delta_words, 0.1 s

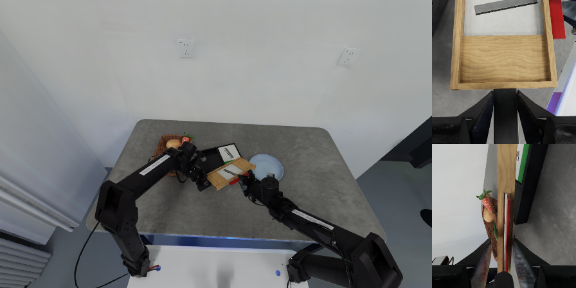R 129 686 415, -52 39 76, 21 92 -34, 23. L -18 706 404, 61 79 -1, 51 -41 -76, 26. Camera 851, 2 74 67, 100 -3 0

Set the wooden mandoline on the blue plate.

R right 12 up 8 near 14 tipaway 0 open 5 L right 0 close 26
